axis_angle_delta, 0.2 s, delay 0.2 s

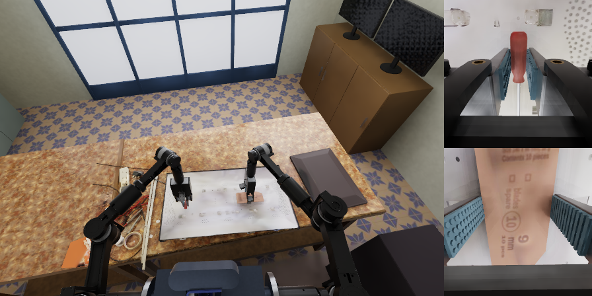R 522 -186 47, -9 0 -100, 99 6 -8, 67. L 475 159 87, -10 1 -100, -6 100 1, 16. Camera -41 -50 1195, 63 0 -78, -3 -100 -2

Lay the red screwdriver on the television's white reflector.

right position: -0.2 0.1 -1.7; rotation: -0.07 0.08 0.99 0.3; gripper: 6.2
left position: -0.3 -0.2 -3.4; rotation: 0.19 -0.17 -0.97 0.6; gripper: 1.1
